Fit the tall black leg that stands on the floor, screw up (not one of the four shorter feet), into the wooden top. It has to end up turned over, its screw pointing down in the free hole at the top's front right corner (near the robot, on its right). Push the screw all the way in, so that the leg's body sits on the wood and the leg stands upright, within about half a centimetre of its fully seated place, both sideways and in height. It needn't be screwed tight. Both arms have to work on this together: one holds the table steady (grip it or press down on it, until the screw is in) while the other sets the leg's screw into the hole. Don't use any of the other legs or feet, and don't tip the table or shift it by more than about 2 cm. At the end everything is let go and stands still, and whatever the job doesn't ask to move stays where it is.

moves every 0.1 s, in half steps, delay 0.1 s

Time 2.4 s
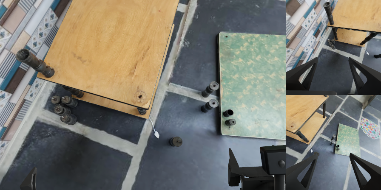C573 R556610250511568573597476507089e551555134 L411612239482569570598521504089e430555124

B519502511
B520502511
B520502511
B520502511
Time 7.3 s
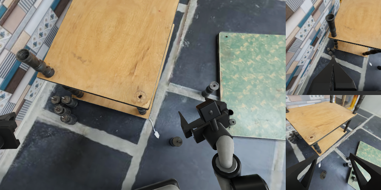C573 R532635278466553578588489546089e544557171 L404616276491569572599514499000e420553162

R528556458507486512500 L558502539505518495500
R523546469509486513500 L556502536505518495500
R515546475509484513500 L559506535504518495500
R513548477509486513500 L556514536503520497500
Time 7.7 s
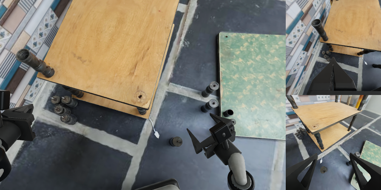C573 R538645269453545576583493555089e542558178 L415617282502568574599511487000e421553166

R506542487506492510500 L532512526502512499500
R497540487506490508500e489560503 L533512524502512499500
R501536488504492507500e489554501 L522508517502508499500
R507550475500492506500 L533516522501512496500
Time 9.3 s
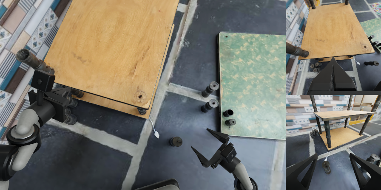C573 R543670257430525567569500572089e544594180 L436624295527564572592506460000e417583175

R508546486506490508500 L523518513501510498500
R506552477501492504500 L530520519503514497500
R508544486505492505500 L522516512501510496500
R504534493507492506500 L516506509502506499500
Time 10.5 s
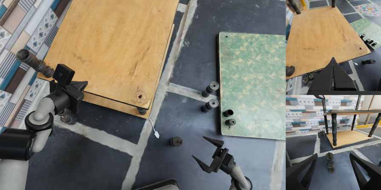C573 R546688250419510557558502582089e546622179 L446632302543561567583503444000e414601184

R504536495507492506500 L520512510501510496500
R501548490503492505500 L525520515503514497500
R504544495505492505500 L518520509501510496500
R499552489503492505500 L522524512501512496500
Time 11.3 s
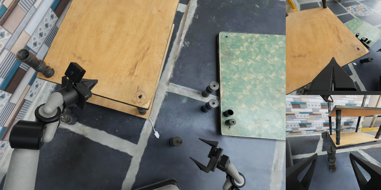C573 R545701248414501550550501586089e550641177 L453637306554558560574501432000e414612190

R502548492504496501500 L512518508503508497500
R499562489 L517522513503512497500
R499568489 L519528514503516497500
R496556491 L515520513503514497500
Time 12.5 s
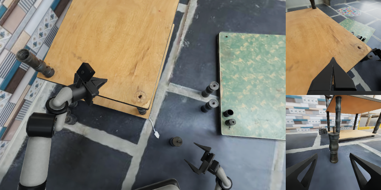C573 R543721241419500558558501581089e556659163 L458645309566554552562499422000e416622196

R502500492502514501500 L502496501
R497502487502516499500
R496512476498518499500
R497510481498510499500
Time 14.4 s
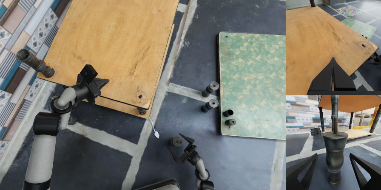C573 R525724257426499568568499574089e547662171 L458651311566554552561501421000e418622196

R502506499 L500508500
R501506498 L500506500
R500504500 L498508499
R502504501 L498508499
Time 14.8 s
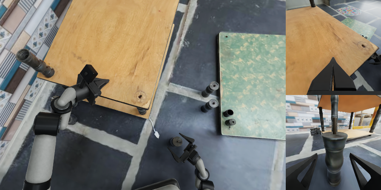C573 R526724257427499568568499573089e547662170 L459651311567553552561501421000e418623196

L498508499
L498506499
hold
hold
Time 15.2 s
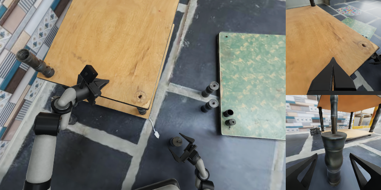C573 R526724257427499568568500573089e547663170 L459651311567554552561500421000e418623196

hold
R500502500498500499460
R500502500498500499460
R501500498501500498460
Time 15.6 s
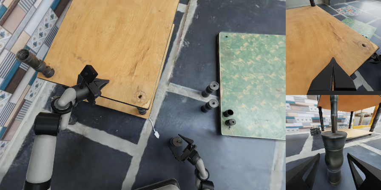C573 R526724257427500568568500573056e547663170 L459651311567554552561500421000e418623196

R499502498501500498460
R498502499500500500460
R498502499500500500460
R498502499500500500460
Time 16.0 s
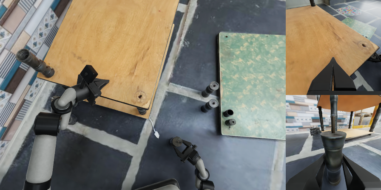C573 R526724257427500569569500573042e548662170 L459651311567554552561500421000e418623196

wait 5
L500504500
L500508500
L500510500
L500510500
L502508501
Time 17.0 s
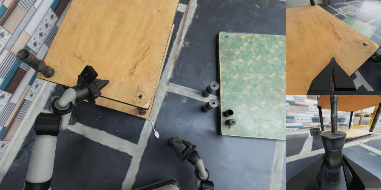C573 R526724257427500569569500573042e548662170 L458653311566554552561500421000e418623196

L504508499
L504510499
L502510501
L502508501
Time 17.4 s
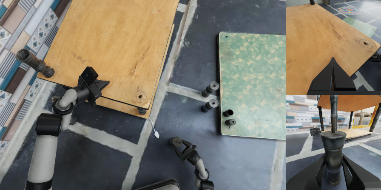C573 R526724257427500569569500573042e548662170 L458654311567553552561500421000e419624196

L502512501
L502516501
L501516498
L501518498
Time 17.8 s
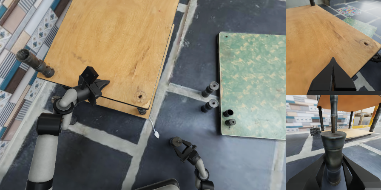C573 R526724257427500569569500573042e548662170 L458654311567553552561501421000e419624196

L499520498
L499522498
L499526496
L499530496
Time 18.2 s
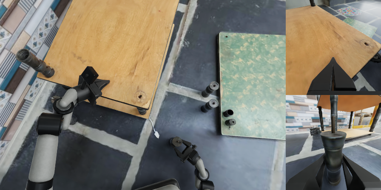C573 R526724257427500569569500573042e548662170 L458654311567552553561501421000e419624196

L499532496
L497532495
L496534493495500503500
L498534493495500503500
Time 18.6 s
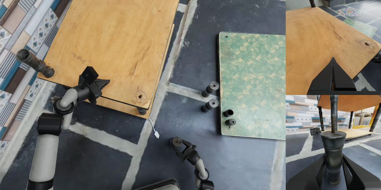C573 R526724257427500569569500573042e548662170 L459654312568551553561502421000e419624196

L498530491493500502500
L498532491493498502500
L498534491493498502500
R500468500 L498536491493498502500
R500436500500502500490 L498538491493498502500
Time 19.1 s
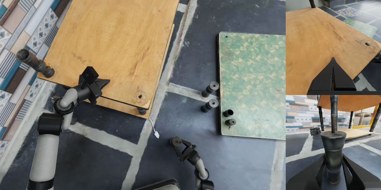C573 R525723257427500569569501573042e552660167 L459654312568551553561503421000e420624196

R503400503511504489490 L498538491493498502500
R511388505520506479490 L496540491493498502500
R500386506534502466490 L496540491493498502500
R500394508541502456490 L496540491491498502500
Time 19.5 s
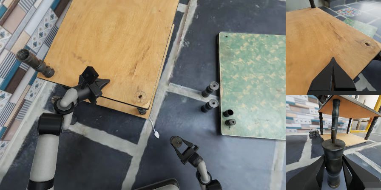C573 R524701258429499571569481569035e566652157 L459654312568551553561503420000e420624196

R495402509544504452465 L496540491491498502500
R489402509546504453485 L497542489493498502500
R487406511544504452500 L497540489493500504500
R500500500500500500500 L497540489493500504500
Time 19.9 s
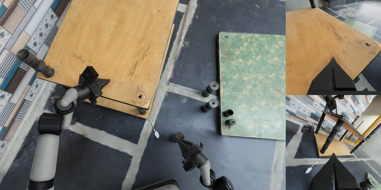C573 R523681260432501573557438554000e573646153 L459654312568551553561503421000e420624196

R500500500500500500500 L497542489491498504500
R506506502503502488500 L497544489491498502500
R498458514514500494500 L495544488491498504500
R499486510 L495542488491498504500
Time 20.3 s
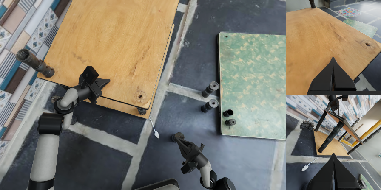C573 R522681260431501572556437554000e574645151 L459654312568551553561503421000e420624196

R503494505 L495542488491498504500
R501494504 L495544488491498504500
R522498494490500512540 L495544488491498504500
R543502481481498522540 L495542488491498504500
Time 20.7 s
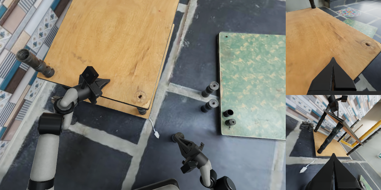C573 R523680260431500573559441555008e575644151 L459654312568551553561503421000e420624196

R565526468469496529540 L495542488491498504500
R568546463461494535540 L495542488491498504500
R561566467458494538540 L495542488491498504500
R547578474460492541534 L495542488491498504500
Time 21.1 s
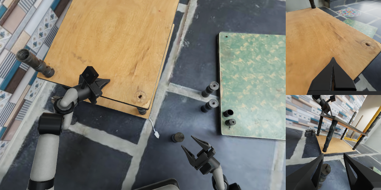C573 R537687253429500571568472568072e576642152 L459654312568551553561503421000e420624196

R531590486467494535518 L495542488491498504500
R526584505478496527506 L495542488491498504500
R510582517491500516500 L495542488491498504500
R503590519500502506500 L495542488491498504500
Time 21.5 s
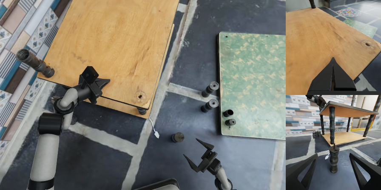C573 R543708250427501568568500573089e570648158 L459654312568551553561503421000e420624196

R490572520 L495542488491498504500
R484552520505502504500 L495542488491498504500
R483518518505500504500 L495542488491498504500
R491500516 L495542488491498504500
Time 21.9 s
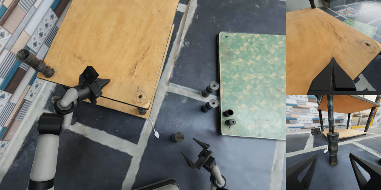C573 R541721251427500569569501573089e557658165 L459654312568551553561503421000e420624196

R497492510 L495542488491498504500
R500494508 L495542488491498504500
R500494508 L495544488491498504500
R502496507 L495542488491498504500
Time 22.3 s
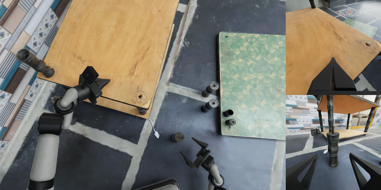C573 R541720251427499569569500573089e555659166 L459654312568551553561503421000e420624196

R501498504 L495542488491498504500
L495542488491498504500
L495542488491498504500
R489518501498506499500 L495542488491498504500
R479536502498514499500 L495542488491498504500
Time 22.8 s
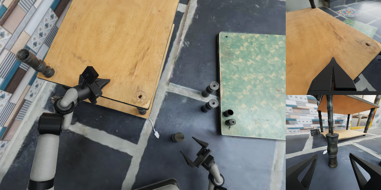C573 R541720252428499569569500572089e554660167 L459654312568551553561503421000e420624196

R463532521498512499500 L495542488491498504500
R450518536498506501500 L495542488491498504500
R448500552 L495542488491498504500
R453496555 L495542488491498504500
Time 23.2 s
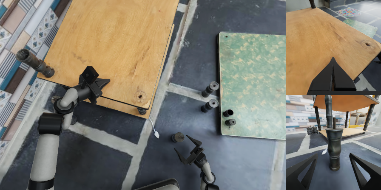C573 R533724258431500573573499569089e549661171 L459654312568551553561503421000e420624196

R467506528 L495542488491498504500
R484508506 L495542488491498504500
R499510496 L495542488491498504500
R500510494 L495542488491498504500
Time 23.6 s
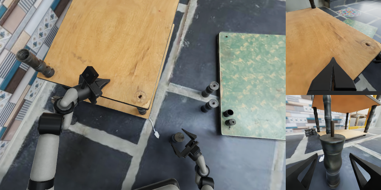C573 R529723263432499573573500568089e547661176 L459654312568551553561503421000e420624196

R500510494 L495542488491498504500
R500508494 L495542488491498504500
R497508495 L495542488491498504500
R499506498 L495542488491498504500
R499506498 L495542488491498504500
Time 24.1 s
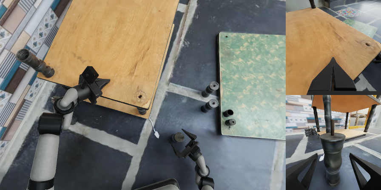C573 R529724262432500573573500568089e547661176 L459654312568551553561503421000e420624196

L495542488491498504500
L495542488491498504500
L495542488491498504500
L495542488491498504500
L495542488491498504500
R500500500500500500460 L495542488491498504500
R500500500500500500460 L495540488491498504500
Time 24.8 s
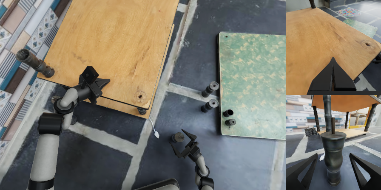C573 R529724262432500573573500568076e546661176 L459654312568551553561503421000e420624196

R502502501500500500460 L495542488491498504500
R504500501502500501460 L495540488491498504500
R504500501502500499460 L495542488491498504500
R502502499500502500460 L495542488491498504500
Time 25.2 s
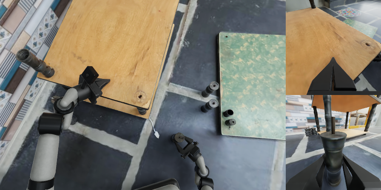C573 R529724262432500573573500568042e546661176 L459654312568551553561503421000e420624196

R501502498500500500460 L495542488491498504500
L495542488491498504500
L495542488491498504500
L495540488491498504500
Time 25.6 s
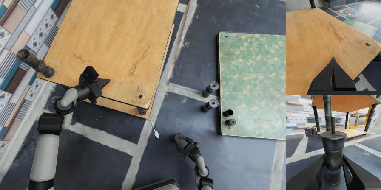C573 R529724262432500573573500568042e546661176 L459654312568551553561503421000e420624196

L495542488491498504500
L495542488491498504500
L495542488491498504500
L495542488491498504500
L495542488491498504500
R499470502 L495542488491498504500
R499438502500502500490 L495542488491498504500
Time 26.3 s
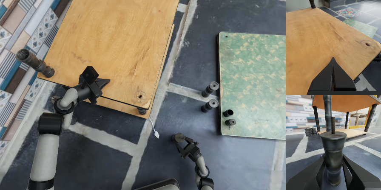C573 R528723262432500573573501568042e551659174 L459654312568551553561503421000e420624196

R500400500510502488490 L495542488491498504500
R511390499517504476490 L495542488491498504500
R495390496532500461490 L495542488491498504500
R488398497538500453490 L495542488491498504500
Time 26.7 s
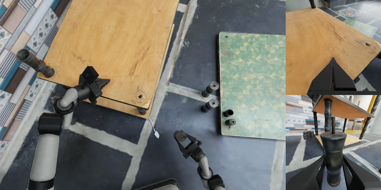C573 R528701264434499575573480565042e569648167 L459654312568551553561503421000e420624196

R489402501541502449490 L495542488491498504500
R483402501543502450490e543454473 L495542488491498504500
R477406500543502450490e530472461 L495542488491498504500
R474414495540502453490 L495542488491498504500
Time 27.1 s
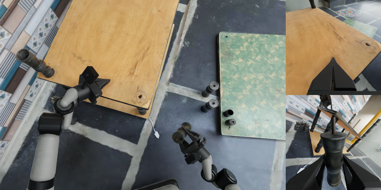C573 R527678267437499577560436548042e579637163 L459654312568551553561503421000e420624196

R471426494536500452490 L495542488491498504500
R470422502539500451490e496512455 L495542488491498504500
R467420505541502451490e484528454 L495542488491498504500
R471422506540504453490 L495540488491498504500
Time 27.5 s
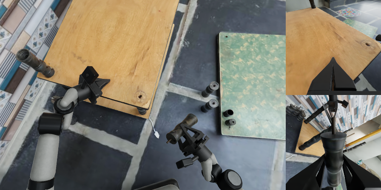C573 R522662268437501578530408525042e581635157 L459654312568551553561503421000e420624196

R470424512541502451490 L495540488491498504500
R465422515543500450490e488518499 L495542488491498504500
R460430516541500449490e486524504 L495540488491498504500
R463422521543502452490 L495542488491498504500
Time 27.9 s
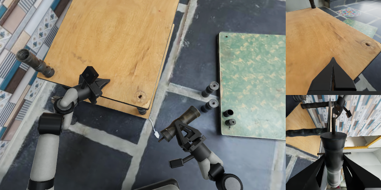C573 R517649271439501579495400498042e580637156 L459654312568551553561503421000e420624196

R462426525543502450490 L495542488491498504500
R458428524544500446490 L495542488491498504500
R452436522542500445490e508482546 L495542488491498504500
R452440524542500447490e509478550 L495542488491498504500
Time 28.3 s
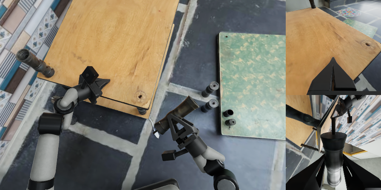C573 R512636277442501582457414471042e581634162 L459654312568551553561503421000e420624196

R451446526541498449490 L495542488491498504500
R451452528542498445490 L495542488491498504500
R449460527540500445490 L495542488491498504500
R449468527538500444490 L495542488491498504500
